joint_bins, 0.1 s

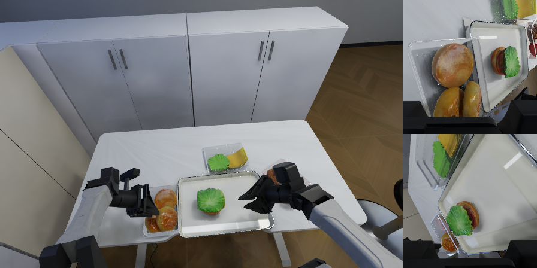R joints 16 64 51 -39 -23 69, 236 -112 134, 43 53 -73, -54 -50 -68, 35. L joints 9 88 63 -60 43 12, 250 218 80, 17 -66 -73, -17 -75 64, 43. Camera -63 48 824, 68 -4 -73, -9 -100 -3

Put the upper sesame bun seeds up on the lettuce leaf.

128 128 128 128 128 128 120 123 128 126 133 127 123 146
